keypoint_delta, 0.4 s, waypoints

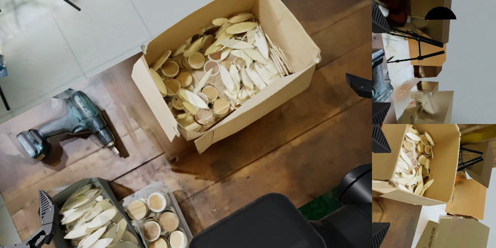R 375 770 321, -65 58 50, 62 2 78, 108. L -359 786 27, -21 26 94, 97 -3 23, 108. Camera 1025, 0 98 21, 100 0 0

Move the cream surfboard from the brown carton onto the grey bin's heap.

R466488522528508514456503452
